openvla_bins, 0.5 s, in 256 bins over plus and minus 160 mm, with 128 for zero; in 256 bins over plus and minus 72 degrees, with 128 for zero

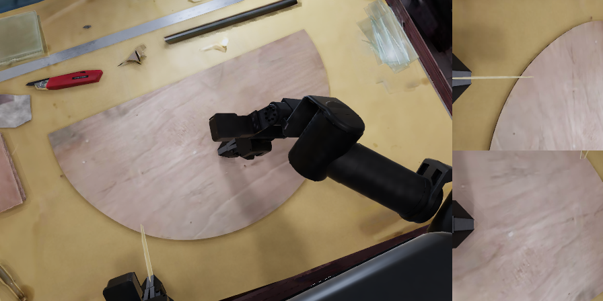R 0 0 827, -55 31 78, -20 -95 23, 0. L -143 264 712, -16 -28 95, 94 -34 6, 2. Camera 822, 0 -25 -97

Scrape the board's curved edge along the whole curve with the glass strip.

128 128 128 128 128 128 0 128 127 127 128 129 128 0
